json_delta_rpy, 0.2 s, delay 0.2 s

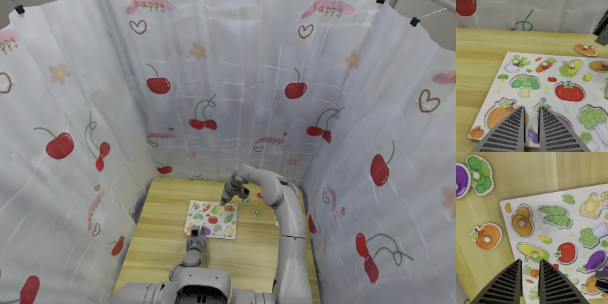R 566 10 96, 5 30 -95, -99 16 0, 26. L 423 128 33, 75 7 -65, 10 -100 0, 21. Camera -91 -65 1277, 67 4 -74, 7 -100 0

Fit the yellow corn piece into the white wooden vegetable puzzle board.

{"right": {"grip": 0.23}, "left": {"position": {"x": -20.0, "y": -1.1, "z": 26.7}, "grip": 0.18}}
